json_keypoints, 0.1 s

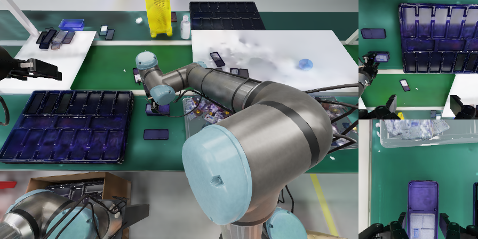R 515 117 60, 0 0 -100, -100 0 0, 58. L 374 370 436, 49 1 -87, -1 100 0, 88. Camera 77 2 762, 46 0 -89, 0 -100 0
{"right": {"points": [514.8, 117.4, 179.5, 553.8, 117.3, 59.5, 475.6, 117.6, 59.5]}, "left": {"points": [315.3, 368.9, 539.9, 373.9, 423.6, 435.6, 375.1, 316.0, 435.4]}}

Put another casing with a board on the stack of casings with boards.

{"right": {"points": [515.4, 117.2, 197.7, 565.4, 117.2, 77.7, 465.3, 117.6, 77.7]}}
